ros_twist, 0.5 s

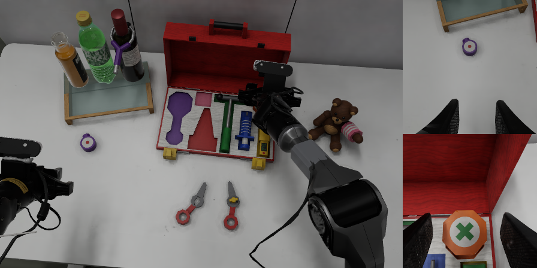R 540 -133 94, 70 -3 -71, -4 -100 0, 57. L 233 295 224, 58 -2 -82, -3 -100 1, 30. Camera 4 -22 954, 42 4 -91, 10 -99 0

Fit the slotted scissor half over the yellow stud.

right_twist: {linear: {x: 0.000, y: 0.000, z: -0.001}, angular: {x: 0.00, y: 0.00, z: 0.00}}
right_gripper: {position: 0.058}
left_twist: {linear: {x: 0.000, y: 0.000, z: 0.000}, angular: {x: 0.00, y: 0.00, z: 0.00}}
left_gripper: {position: 0.030}
